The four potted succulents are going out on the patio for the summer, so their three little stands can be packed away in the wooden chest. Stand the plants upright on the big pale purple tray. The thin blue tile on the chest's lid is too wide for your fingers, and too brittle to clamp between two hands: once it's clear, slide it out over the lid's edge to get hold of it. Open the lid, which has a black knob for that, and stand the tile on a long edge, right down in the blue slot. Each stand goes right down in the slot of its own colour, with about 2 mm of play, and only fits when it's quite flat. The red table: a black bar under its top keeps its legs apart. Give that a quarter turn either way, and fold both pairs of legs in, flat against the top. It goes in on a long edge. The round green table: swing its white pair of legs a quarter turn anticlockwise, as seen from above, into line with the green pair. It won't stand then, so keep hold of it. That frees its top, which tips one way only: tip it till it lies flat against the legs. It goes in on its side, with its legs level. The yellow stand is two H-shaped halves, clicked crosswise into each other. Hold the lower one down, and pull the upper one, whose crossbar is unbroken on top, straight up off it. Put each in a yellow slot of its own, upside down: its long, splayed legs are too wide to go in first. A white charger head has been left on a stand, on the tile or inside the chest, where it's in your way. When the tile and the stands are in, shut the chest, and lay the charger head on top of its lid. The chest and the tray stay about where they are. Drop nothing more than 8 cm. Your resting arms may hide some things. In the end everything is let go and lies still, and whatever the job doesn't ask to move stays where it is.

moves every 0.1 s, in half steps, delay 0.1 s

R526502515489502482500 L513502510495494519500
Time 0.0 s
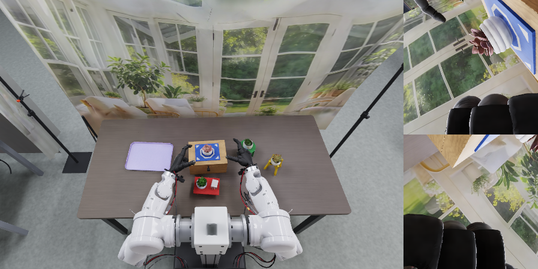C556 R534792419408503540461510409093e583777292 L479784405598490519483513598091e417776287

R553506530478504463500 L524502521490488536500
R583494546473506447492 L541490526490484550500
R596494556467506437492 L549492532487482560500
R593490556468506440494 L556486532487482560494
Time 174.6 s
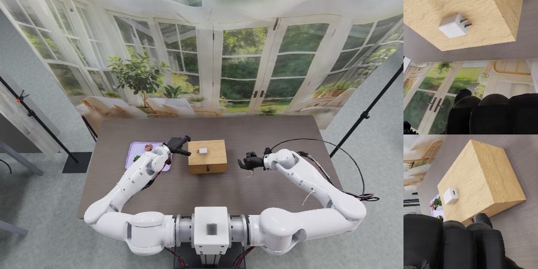C556 R553779402498584554600500505066e625718309 L470774415572569501497502600067e387744314

done
